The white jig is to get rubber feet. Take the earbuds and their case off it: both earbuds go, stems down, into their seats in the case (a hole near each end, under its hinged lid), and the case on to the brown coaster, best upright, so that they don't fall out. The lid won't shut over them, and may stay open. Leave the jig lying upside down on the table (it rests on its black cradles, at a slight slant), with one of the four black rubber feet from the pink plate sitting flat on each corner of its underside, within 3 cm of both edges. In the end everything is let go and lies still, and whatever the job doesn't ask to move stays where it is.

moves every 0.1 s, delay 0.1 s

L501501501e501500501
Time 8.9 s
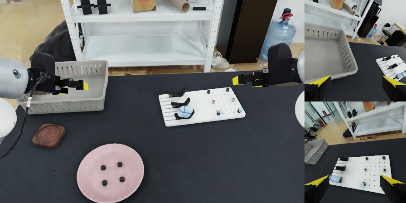C544 R572632404447565554585540535085e644536279 L439636404550566556587458472085e358550278

L506503502500503501500e502501504
L513506504501506502500e504503509
L519507507502509502500e507505515
L526511507502511502500e510506519
L533512508502513503500e514506523
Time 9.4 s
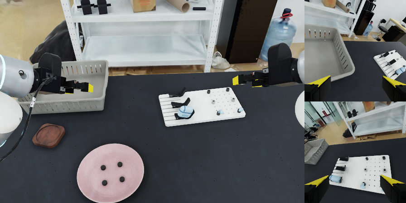C544 R572632404447565554585540535085e644536279 L444639405553566553584462462085e360551281

L540514507503516503500e517507526
L543514508504517503500e521507528
L549516506504518502500e524507529
L553516505506519502500e528507530
L557516503506520502500e531507530
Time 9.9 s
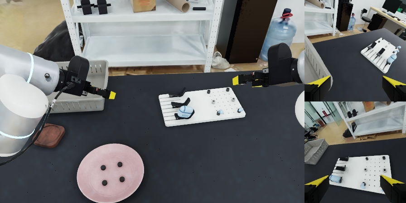C544 R572632404447565554585540535085e644536279 L466647409565565539569472433085e370555294

L560516500507521502500e533506529
L558514500508520502500e535505527
L558513497508519501500e536505525
L556512496508518500500e537504522
L554512494508517500500e536503520
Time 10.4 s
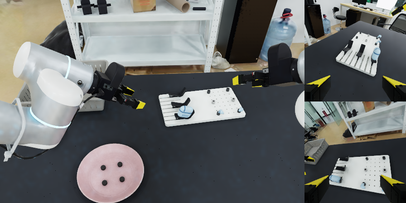C544 R572632404447565554585540535085e644536279 L490654408574563524543484411085e384557306

L550510493508516500500e535503517
L546508493507514500500e532502514
L538507494507512500500e529502511
L531506495506509500500e524501508
L523505496504506500500e518501506
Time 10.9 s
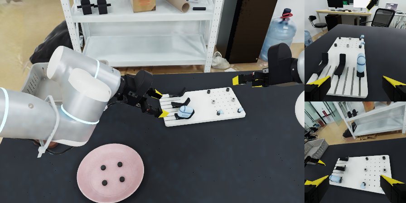C544 R572632404447565554585540535085e644536279 L513658405580559513518498402085e399559313

L515502497502504500500e511501504
L506501499e505500501
hold
hold
hold
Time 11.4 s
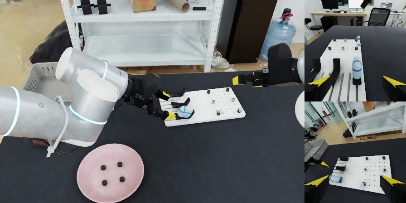C544 R572632404447565554585540535085e643535279 L516659404580559511514500401085e403559314

hold
R492502500497500497500 L505504501500500500479
R484505501493501494500 L510509501500500500479
R479504502493500492500 L513513500500501500468
R480503503494500492500 L514514499500501500478
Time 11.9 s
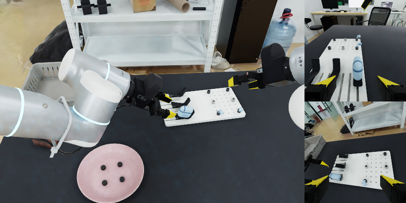C544 R568634404451572550587539531085e637533280 L519661404580559511514500401062e404560315

R481503503493500492494 L516516502500500500485
R480503503493500492494 L520517502500499500494
R480501505494500492495 L519514501
R480502504494500492500 L516511500
R479502504494500492500 L507506502500500500460
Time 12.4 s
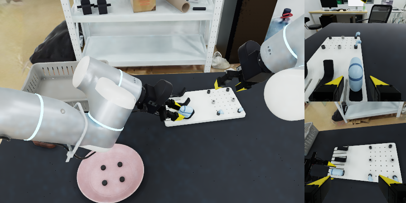C544 R558637404462584539592531525079e622528283 L527667404580559511514501401042e410566319

R479502504494500492500 L501503502500500500460
R478502504494501492495 L499501502500500500474
R478501505493501493495 L499501501500500500479
R478501505493500493495 L498494500498499498479
R477500506494500493500 L497486499497499497479
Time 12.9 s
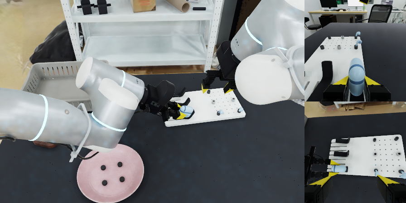C544 R549640404475593526596521520073e608527286 L528668405580559511514500401023e411567320

R477501505494500493500 L497484499494498493490
R476501504494500494500 L498485499491498489490
R476501505494501494495 L498490498488497487490
R476502505493501493495 L497492500488496487490
R484501505496500496500 L497494501493498492490
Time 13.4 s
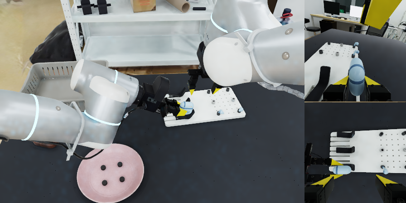C544 R540642404487598513598510516068e595530291 L528662403588547505515483403023e405569319

R484499506498500497500 L499494500493498493490
R488502502496501496500 L500493500492498491490
R485502502496500496500 L499494500493498491490
R489501503 L497497502496498495490
R491500504498500499500 L498496501496499496490
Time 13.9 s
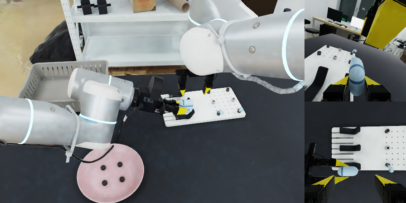C544 R533643405495600506599504516067e587534295 L528660403594535503515469406023e400574320

R494501501497501498500 L500494499496499495490
R492501502 L498496501497498496490
R492501501499500499500 L498497500496499496490
R494501500498500498500 L500497499496499496490
R494501501498501498500 L499497501497499496490
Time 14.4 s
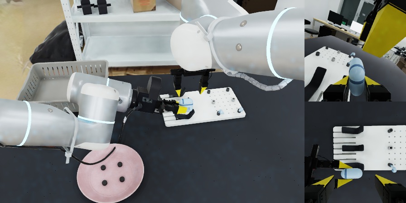C544 R531644405498600502599502515067e583536297 L529659402596529502514462409023e398576320

R493501502498501499500 L499497500497499496490
R495501502 L499499500498499498490
R497500502
hold
hold
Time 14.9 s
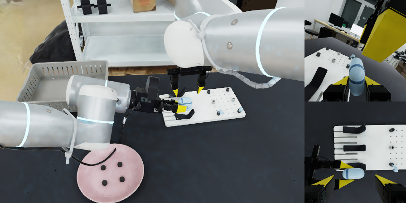C544 R529644405499600500599500515067e580538299 L528658403597525503513459410023e397577320

hold
hold
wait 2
R499510501500498500494
R498520502500497501494
R500521500
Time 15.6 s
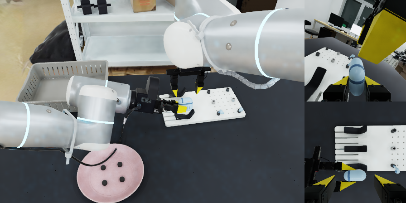C544 R528646406499600501599501516063e580539299 L529658402597525502513458410023e397578320

R502517498
R501508499500500500483
R500503499500500500483
R501501500500500500492
hold
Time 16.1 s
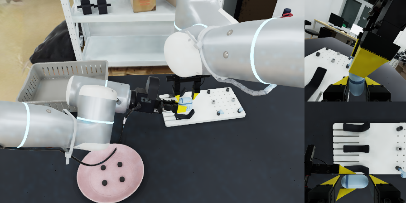C544 R528651406498600500599502516047e580541301 L528658402597525502513458410023e397578320

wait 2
R500499502
R499497505
R499497508
R499498510
R499501509
R499502508
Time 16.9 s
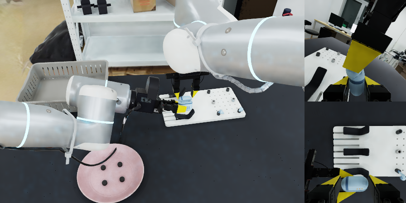C544 R528650409498600500599502516046e579543302 L528658402597525503513458410023e397578320

R499504507
R499505507
R500504504500499499513
R500503501500499499513
R500500501500500500507
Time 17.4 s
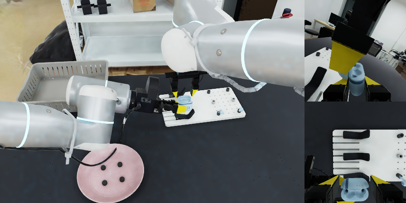C544 R527652411498600500599502516054e578545304 L528658402597525503513458410023e397578320

hold
hold
hold
R502484498500499500500
R504470497501498500500
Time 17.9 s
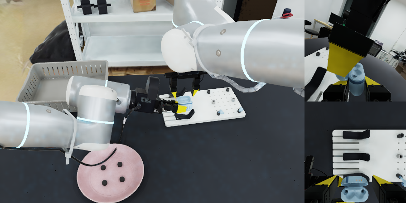C544 R528652411499600499599501517058e578544304 L528658402597525503513458410023e397578320

R502469499
R515486497504494500500 L500500501505500500490
R529503494505489500500 L500501502510500501490
R529509491503492500500 L500501501508500501490
R532510491503492500500 L501501500508500501490
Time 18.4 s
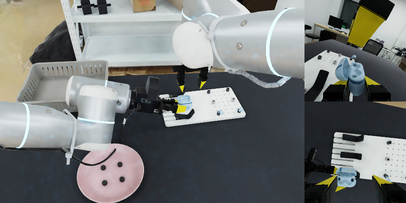C544 R534644411497600506596501528058e585538299 L528658403596526505513467407023e396578320

R533511492505488500500 L500502501511500502490
R528510491503492500500 L501501500507500501490
R529515489502492500487 L501501500507500501490
R531517492505488500487 L499502502511500501490
R527516491503492500493 L501502499508500500490
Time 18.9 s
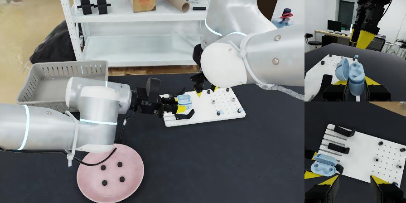C544 R548648409494598517588497548046e597533295 L528658405596528510514488402022e395580320

R527518489501493500487 L501502499507500501490
R524516493503491500487 L501502499508500501490
R524516492503493500493 L502502499507500501490
R518513493501496500500 L503502498504500500490
R511513495500497500493 L503502497
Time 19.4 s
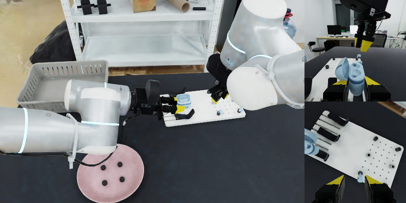C544 R558654406492598520581495558033e606533294 L527659406595528514515500401022e393583321

R507512499501497500494 L502502497
R507513498 L501503498
R506512498500498500500 L501503498
R504510499 L501502498
R503508499 L501501499
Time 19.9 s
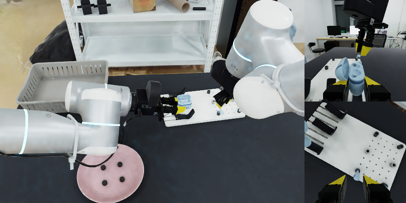C544 R561659406490597521579494561027e608534295 L528659405595527514515501401022e392584321

R502507499501499500500
R502506500
R504508498500498499500
R503507499
R502505499
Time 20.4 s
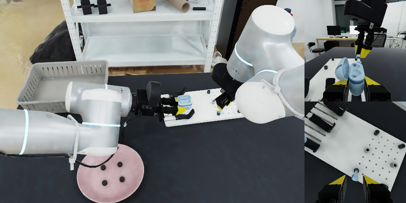C544 R562661406490597522578494563027e608535296 L528659405595527514515500401022e392584321

R501503499
hold
hold
R500509501
R500517502
R501519502
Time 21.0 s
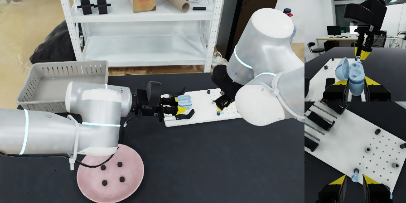C544 R562664406490597522577494563027e607536297 L528659405595527514515500401022e392584321

R500515503
R499509504
R499507503
R499503502500500500483
R499501502500500500483
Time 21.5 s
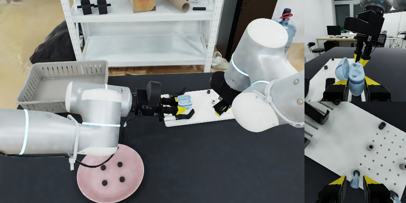C544 R562670407490597522577494563023e605539301 L528659405595527514515500401022e392584321

R499499502500500501492
hold
hold
hold
R500494500
R500489499
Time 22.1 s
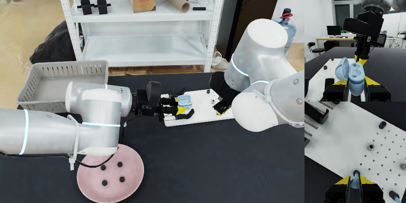C544 R562670407490597522577494563014e606539301 L528659405595527514515500401022e392584321

R494473500499500499500
R487460500497500498500
R471451504495499498500
R460451505492499497500
R454454506492498497500
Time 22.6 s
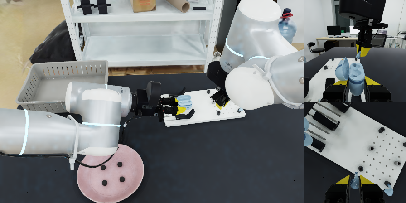C544 R558657405495599511578497563014e605535297 L528659405595527514515500401022e392584321

R451456507493498498500
R453469504496499499500
R455480504499499500500
R464490498
R469495497
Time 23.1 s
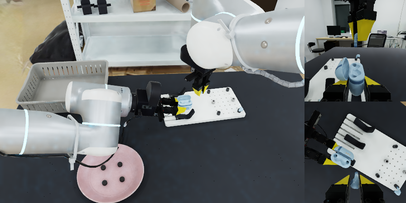C544 R536643405499600500577501564014e593537299 L528659405595527514515500401022e392584321

R473498496
R476500496
R480500497
R484499497
R487499498
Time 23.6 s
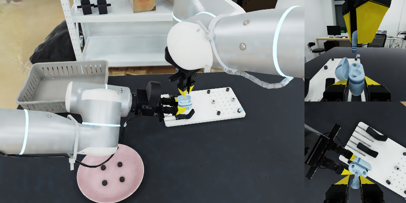C544 R527642403499600500576501564014e587538299 L528659405595527514515500401022e392584321

R493502499
R498505500
R501506500
R503507499
R504508499
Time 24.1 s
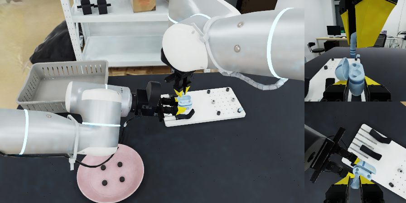C544 R524643403499600501576501565014e586538300 L528659405595527514515500401022e392584321

R504508500
R503506500
R502503500
R501502500
hold
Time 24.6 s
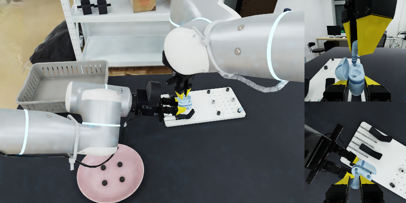C544 R525645403499600500576501564014e586539300 L528659405595527514515500401022e392584321

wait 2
R500504500
R500505500
R500506499
R501506499
R501506499
R501506500
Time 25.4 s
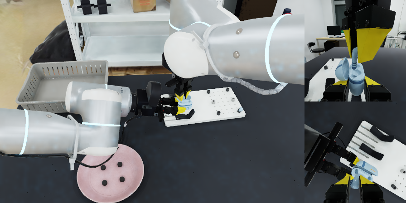C544 R525648403499600501576501565014e586539301 L528659405595527514515500401022e392584321

R501506500
R501506500
R501506500
R500505500
R500505499
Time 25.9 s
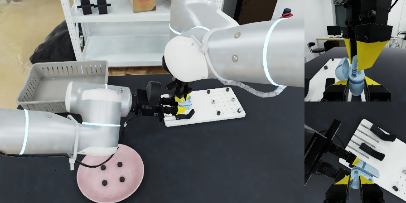C544 R525650403499600501576501565014e585540301 L528659405595527514515500401022e392584321

R500506500
R501507500
R501506500
R501504499
hold
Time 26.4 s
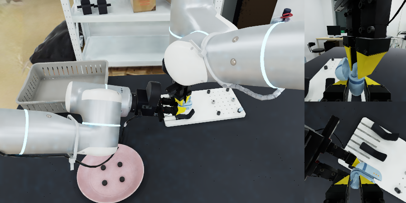C544 R525653403499600501576501565014e585541302 L528659405595527514515500401022e392584321

hold
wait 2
R500499500499500499505
R500499500499500499505
R498499502
hold
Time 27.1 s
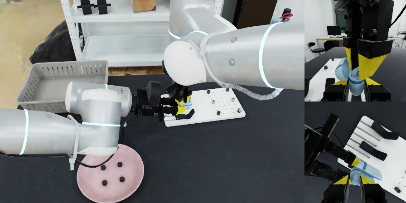C544 R526653403500600500576500565018e584541302 L528659405595527514515500401022e392584321

hold
hold
R501488499500501500500
R502476500500502501500
R509478505502508502500
R516487508504515503500
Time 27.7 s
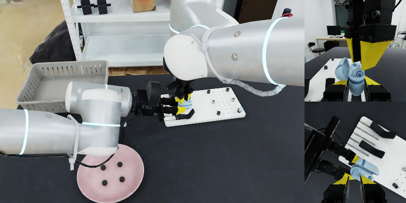C544 R526647404498600501580501560018e586539301 L528659405595527514515500401022e392584321

R523498505503517502500
R526503503502517502500
R525502504502516502500
R526502504502517502500
R527502504502517502500
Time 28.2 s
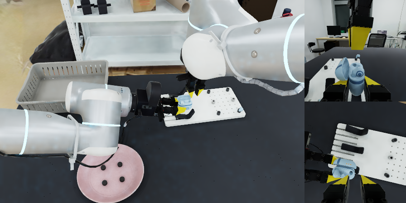C544 R536646406495600507594503535018e590536298 L528659405595527514515500401022e392584321

R528503502502517502500
R530505502503517502500
R532507500502517502500
R535509498502517502500
R537510498502517502500
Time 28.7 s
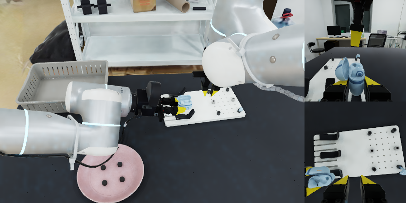C544 R550648409493599515600507501018e593532294 L528659405595527514515500401022e392584321

R538512496502517502505
R539512496502517502505
R540513495501517502500
R539512496502517502500
R525508496501510501500
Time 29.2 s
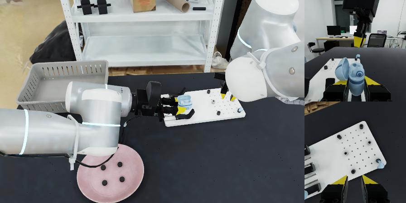C544 R566653409493597522596513473022e595530292 L528659405595527514515500401022e392584321

R522508495500509500500
R521506498501511501500
R523507498501510501500
R515506498501506501500
R509508499500504500500
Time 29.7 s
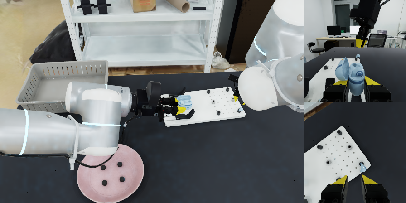C544 R576656408495597525589516457022e594529291 L528659405595527514515500401022e392584321

R506510500500503500500
R507510501500503500500
R507509500500503500500
R505508500
R504507499500502500500
